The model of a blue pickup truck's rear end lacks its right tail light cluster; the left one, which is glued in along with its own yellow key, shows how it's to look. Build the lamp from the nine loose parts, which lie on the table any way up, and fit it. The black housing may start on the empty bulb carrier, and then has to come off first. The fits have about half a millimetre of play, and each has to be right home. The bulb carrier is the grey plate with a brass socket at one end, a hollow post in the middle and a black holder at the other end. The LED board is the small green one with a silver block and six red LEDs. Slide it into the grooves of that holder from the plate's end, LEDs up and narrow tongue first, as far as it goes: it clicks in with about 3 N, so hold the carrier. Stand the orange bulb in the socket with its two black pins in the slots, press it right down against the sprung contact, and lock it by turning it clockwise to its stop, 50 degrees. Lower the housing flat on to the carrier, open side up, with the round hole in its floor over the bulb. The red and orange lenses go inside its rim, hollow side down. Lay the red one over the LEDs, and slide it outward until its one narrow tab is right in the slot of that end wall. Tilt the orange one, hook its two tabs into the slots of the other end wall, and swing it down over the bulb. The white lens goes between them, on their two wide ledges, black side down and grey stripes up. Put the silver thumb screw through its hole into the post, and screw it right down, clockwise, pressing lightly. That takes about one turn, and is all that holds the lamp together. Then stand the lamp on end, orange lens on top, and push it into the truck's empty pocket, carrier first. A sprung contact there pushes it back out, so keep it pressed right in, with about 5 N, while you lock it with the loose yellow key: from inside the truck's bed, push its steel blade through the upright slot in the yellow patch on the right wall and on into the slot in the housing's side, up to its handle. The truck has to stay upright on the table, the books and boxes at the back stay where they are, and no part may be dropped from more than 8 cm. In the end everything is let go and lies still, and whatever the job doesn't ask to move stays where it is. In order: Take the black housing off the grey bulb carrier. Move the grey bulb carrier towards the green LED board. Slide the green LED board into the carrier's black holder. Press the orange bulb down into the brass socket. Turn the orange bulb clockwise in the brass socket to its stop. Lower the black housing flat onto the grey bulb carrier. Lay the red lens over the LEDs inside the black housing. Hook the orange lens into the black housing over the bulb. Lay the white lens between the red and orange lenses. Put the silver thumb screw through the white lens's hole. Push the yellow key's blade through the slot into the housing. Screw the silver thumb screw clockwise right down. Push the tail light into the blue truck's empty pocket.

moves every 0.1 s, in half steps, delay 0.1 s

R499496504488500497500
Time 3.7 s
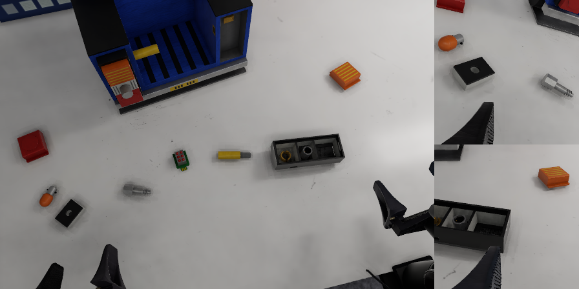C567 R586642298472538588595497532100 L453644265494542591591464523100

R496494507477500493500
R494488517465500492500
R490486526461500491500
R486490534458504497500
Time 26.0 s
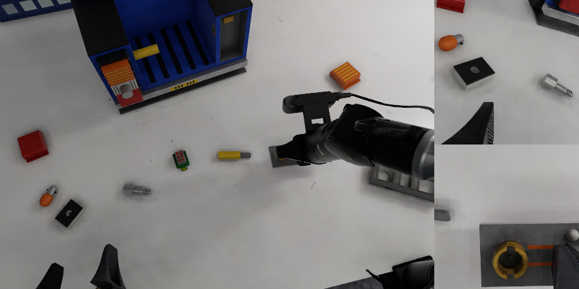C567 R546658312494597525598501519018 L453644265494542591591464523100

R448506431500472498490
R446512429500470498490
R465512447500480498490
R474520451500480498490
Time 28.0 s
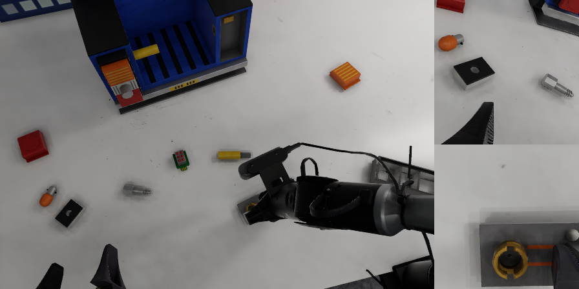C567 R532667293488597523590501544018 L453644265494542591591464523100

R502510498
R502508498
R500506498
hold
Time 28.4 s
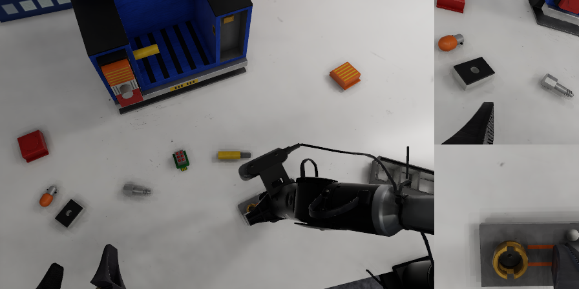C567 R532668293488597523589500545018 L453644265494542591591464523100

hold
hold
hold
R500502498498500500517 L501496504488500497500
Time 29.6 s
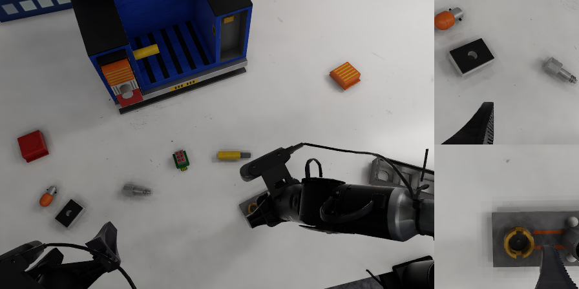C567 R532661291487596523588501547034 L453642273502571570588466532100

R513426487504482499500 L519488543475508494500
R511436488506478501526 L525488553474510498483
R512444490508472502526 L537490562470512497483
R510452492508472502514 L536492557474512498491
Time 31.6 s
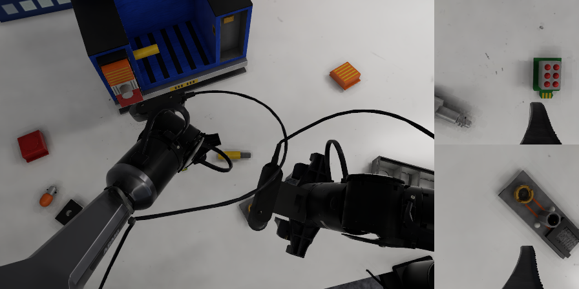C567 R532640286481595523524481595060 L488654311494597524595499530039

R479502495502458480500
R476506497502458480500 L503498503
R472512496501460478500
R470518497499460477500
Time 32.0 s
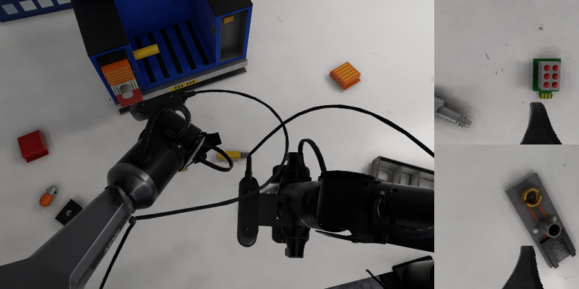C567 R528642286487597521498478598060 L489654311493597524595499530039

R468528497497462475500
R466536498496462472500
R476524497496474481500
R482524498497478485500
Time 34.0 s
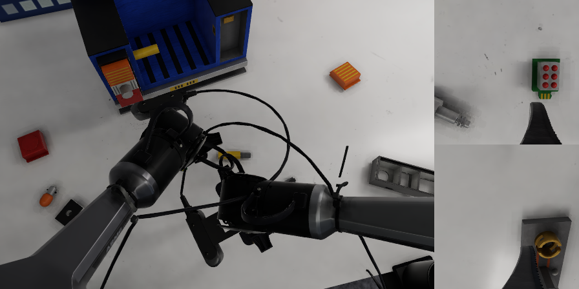C567 R517657286508598515454490588060 L489654311493597524595500530039

hold
hold
hold
hold
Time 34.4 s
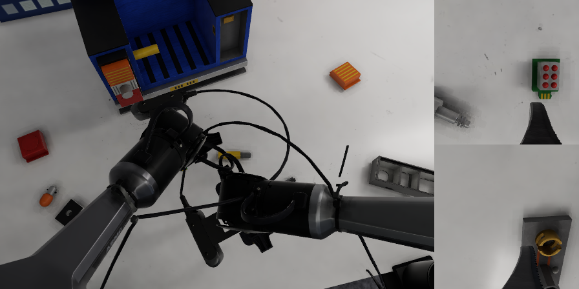C567 R518657286509599515454491588060 L489654311493597524595500530039

R509520506498502491500 L497522505
R518536510497502485500 L494542509500498500500
R518534510497502485500 L492542507
R518536512499502487500 L494542509
R516534512498504489500 L494536509
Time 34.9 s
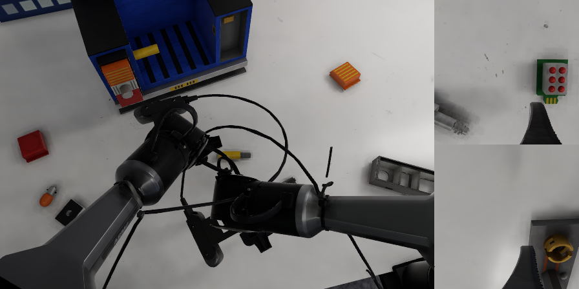C567 R519661286514598513453495588060 L488659311492597523595501530039

R516534512498504489500 L493534511
R514532511500504492500 L494530509
R512528511500502492500 L494526507
R510522508 L495518505
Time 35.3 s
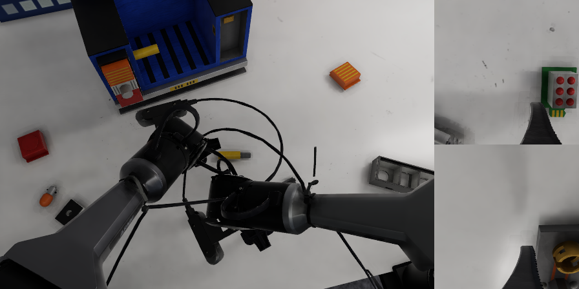C567 R521666286520597512454499589060 L488664313492597523595501530039

R508520508 L497518505
R507520508 L497518505
R506522510 L496520507
R506524510500502500500 L496520507
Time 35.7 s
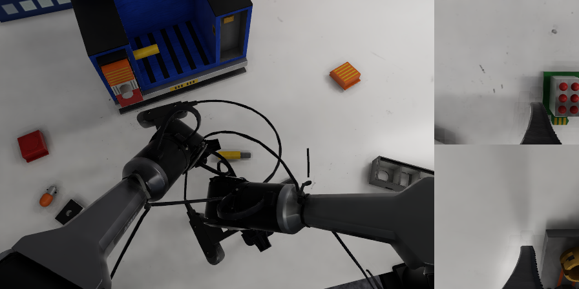C567 R522668286522597511454500589060 L488666313492597523595501530039

R504518509 L497514505
R504514509 L497508503
R505510507 L496506501
R505508507 L496504501
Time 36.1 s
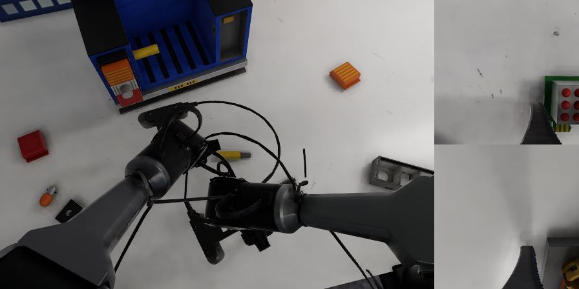C567 R521670286522597511454500589060 L488668314492597523595501530039

R505508507 L496504501
R505508507 L498502502
R505506507502502500472 L498502502502498500470
R503504505502500500472 L500500500502498500470
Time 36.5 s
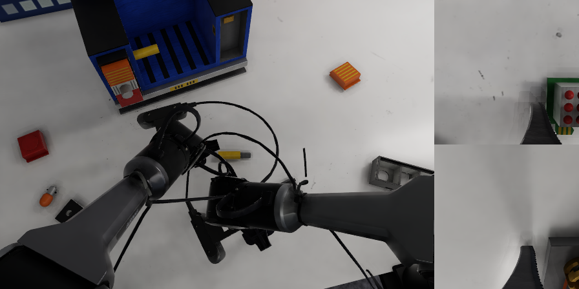C567 R522671287522597511454501589054 L488668314492597523595500531032

R501500504500500500485 L500500500500500500484
R502500502500500498489 L500500500500500500492
R502500502500500498489 L500500500500502500492
R502500502500500500489 L500500498500500500492
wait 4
L504464499
L508428500500502498490
L531420501498516498490
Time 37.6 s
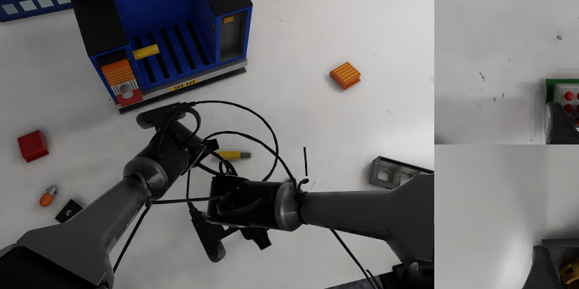C567 R522671287522597511455500589044 L487667314492597524595500531017

L555428502498530500490
L574456500496542499490
L580474497496546501490
L580488497496548501490
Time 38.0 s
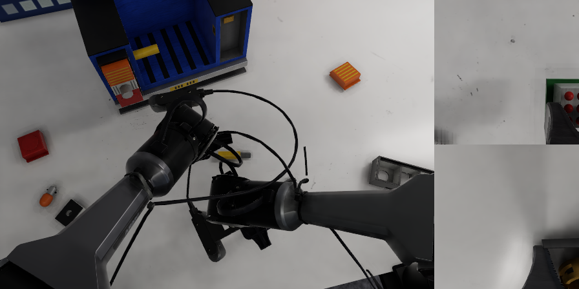C567 R522671287522597511455500589044 L497657315497597525599500512017

L581494494494548501490
L582494492496550501490
L582492490496550499490
L583492486496550499490
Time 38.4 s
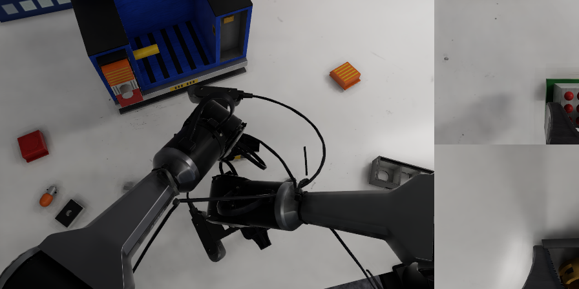C567 R522671287522597511455500589044 L508656315502597524599501487017

L584492484496548499490
L582492481498548500490
L582492479498548500490
L581492475498550500490
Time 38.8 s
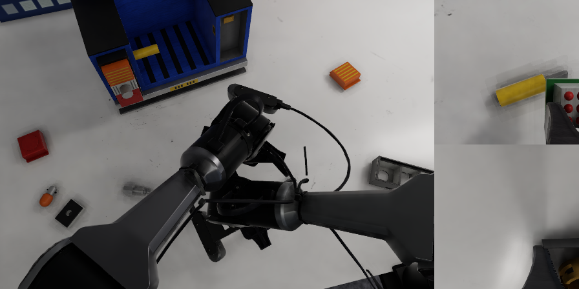C567 R522671287522597511455500589044 L522656313509597521591501457017

L582492473498550498490
L556494480498534498490
L532494487498518498490
L514494493
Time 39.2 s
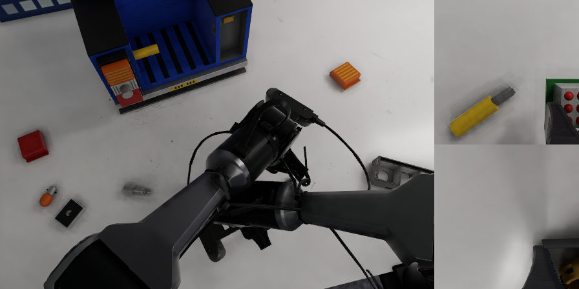C567 R522671287522597511455500589044 L531656310514597518579500439017

L509492496
L509492496
L507494495
L507496495
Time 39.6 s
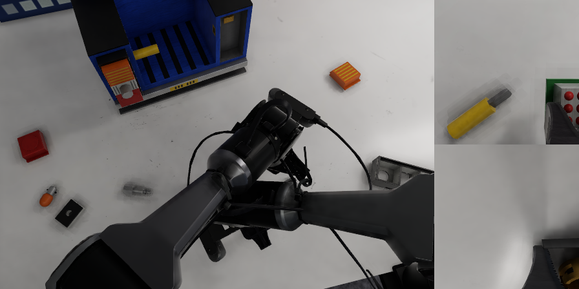C567 R522671287522597511455500589044 L532656310514597518579500439017

L505498497
L502498498
hold
hold
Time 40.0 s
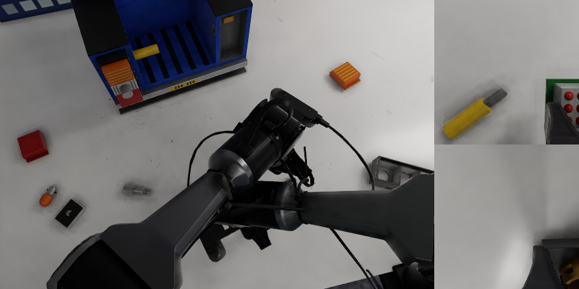C567 R522671287522597511455500589044 L532656310515597517579499439017

hold
R497492495500498500490 L477486511502492500490
R496484491500494502490 L452474524502484500490
R494480490499492504490 L436464531504478501490
R495482487499480504490 L420460536504468501490
R493482484501470504490 L415462534504462501490
R492486488501474504490 L433474524502470500490
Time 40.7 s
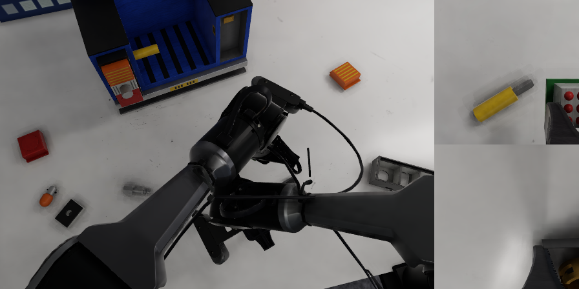C567 R523670286522597511450501586044 L524651314513597519585499448017

R491488486501470504490 L452488506502466502490
R491488484501464504490 L465496492502460500490
R492488480501456504490 L476502478502454500490
R492488480501454504490 L485504474504452499490
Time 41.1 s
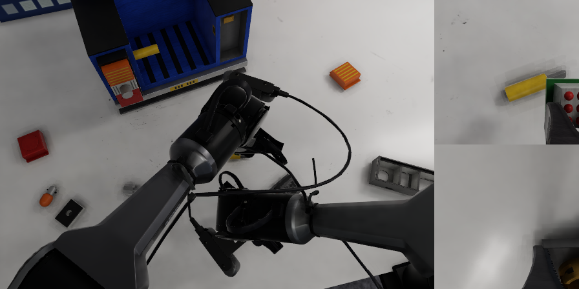C567 R524670284519597515435501576044 L517649314508597521594500466017

R492488480503454505490 L494504474506454499490
R492488480503452505490 L497506475507456497490
R492488480501452504490 L499506475507456497490
R492488480501452504490 L497506475507456497490
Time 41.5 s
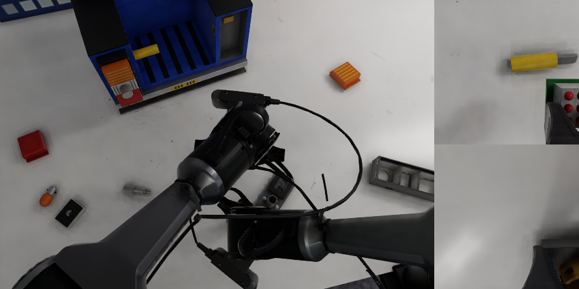C567 R524670281515597520418501557044 L515651309501597522600501491017

R492490480501452504490 L497510475506458499490
R491490477501452504490 L497514475504458499490
R491490477501452506490 L497516477504460499490
R490488479501454506490 L497518477504460499490
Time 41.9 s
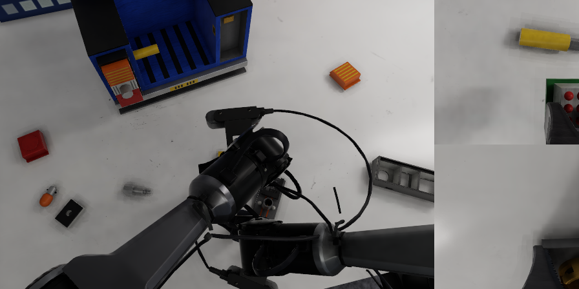C567 R525670277509597523405501530044 L516654303495597523598501517017

R490488479501456504490 L496532483504470501490
R490488481501460504490 L494542490504478501490
R489488483501466504490 L495542497504486501490
R491488484501464506490 L500538500504492501490
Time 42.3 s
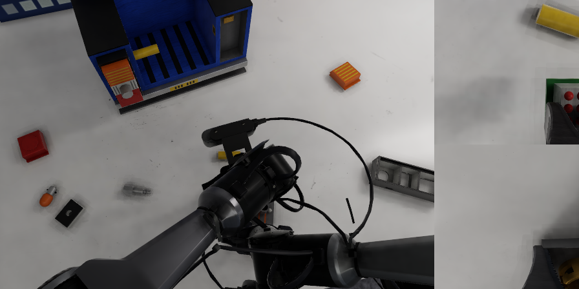C567 R526670275504597524401502511044 L516658301491597523595502531017

R492490480501460504490 L503532503502498498490
R491490477501454504490 L502520502
R491490477501454504490 L499512504
R489488483501468506490 L497506503
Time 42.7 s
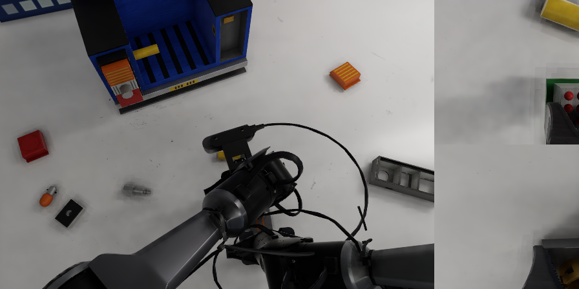C567 R527670272498597524401502485044 L516662300491597523595501532017

R491490486499470504490 L497506503
R491492484499470504490 L497506503
R491498486499476504490 L495506503
R490502490499484504490 L495504503
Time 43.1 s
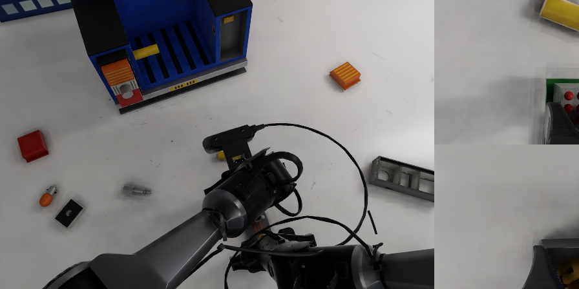C567 R527671270494597523404502471044 L516663300492597523595501532017

R489500493499492504490 L495504503
R492500492499494504490
R492500492
R492498492
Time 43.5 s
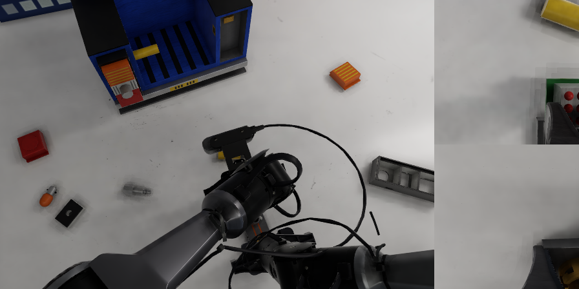C567 R527671270493597523405501468044 L516663300491597524595501532017

R493498492
R493498492
R493500494
R495498495
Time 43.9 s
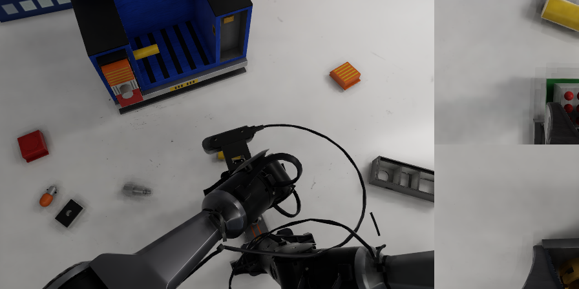C567 R527671270492597523406500467044 L516663300491597524595501532017

R497498497
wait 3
L500506500
L498512500500498500490
L498512500
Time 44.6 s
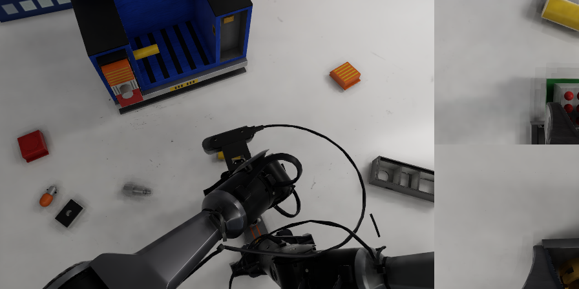C567 R526671269492597523406500466044 L516664300491597524595501532017

L500510500500498498490
L502506498503498497490
L506502493
L507498489
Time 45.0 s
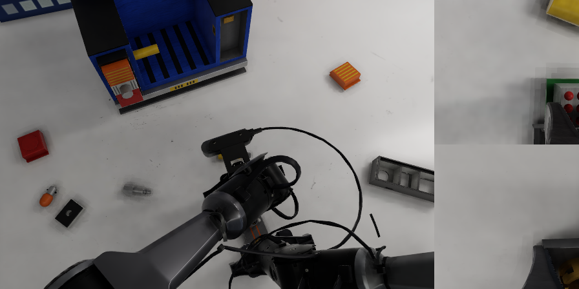C567 R526671269492597523406500466044 L516666300492597524594500534017

L507494489
L507494485
L510494482
L510494484
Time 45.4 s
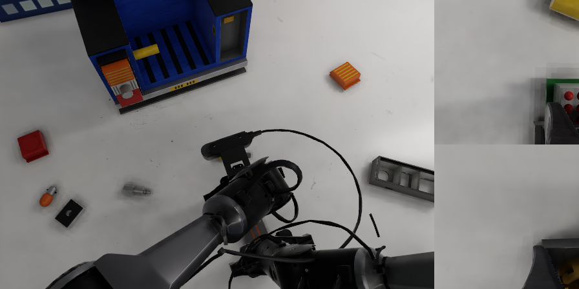C567 R526671269491597523406500466044 L516666299491597525594500534017

L510494482
L509494479
L508494481
L508494481
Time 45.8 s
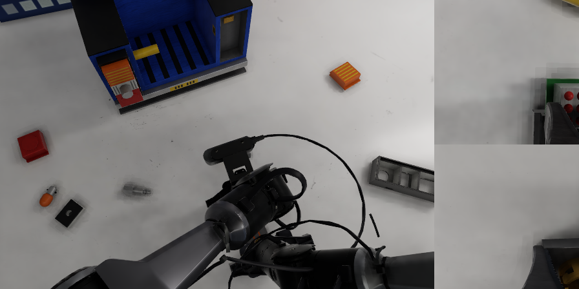C567 R526671269491597523406500466044 L517666297491596525594500534017

L508494481
L508494483
L508494481
L509494479
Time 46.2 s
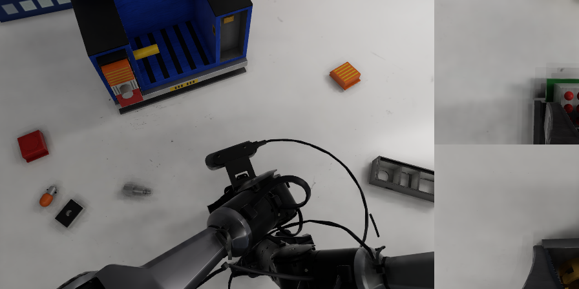C567 R526671269491597523406499466044 L518666295491596525594500534017

L508494481
L508494481
L509496479
L509496479
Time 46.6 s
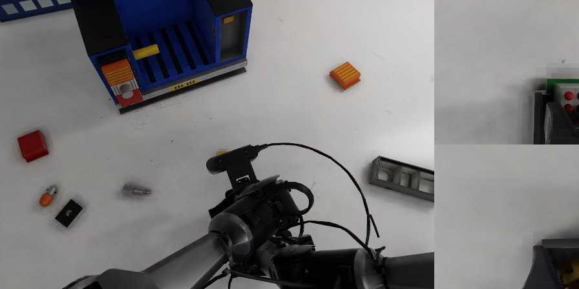C567 R526671269491597523406499466044 L518666293491596525594500535017

L510494482
L510494484
R501500504 L510496484
L510496484
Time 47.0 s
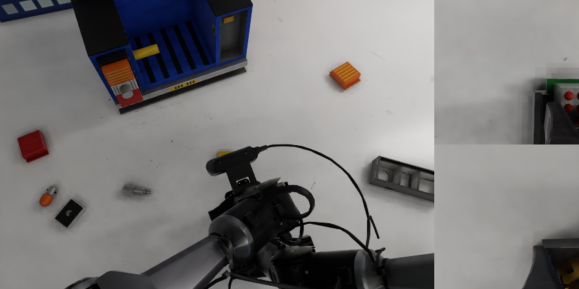C567 R526671269491597522406499466044 L518666293491596526594500535017

L510496484
L509496486
L509496488
L502496498
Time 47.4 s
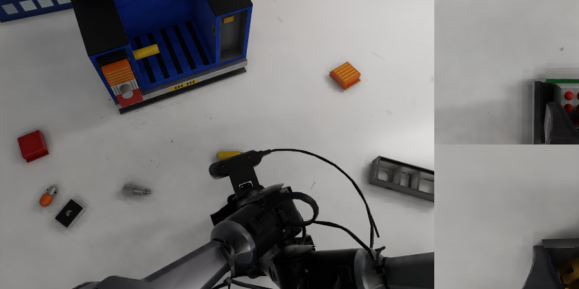C567 R526671269491597522406499467044 L519666291491596526594500533017

hold
hold
hold
hold
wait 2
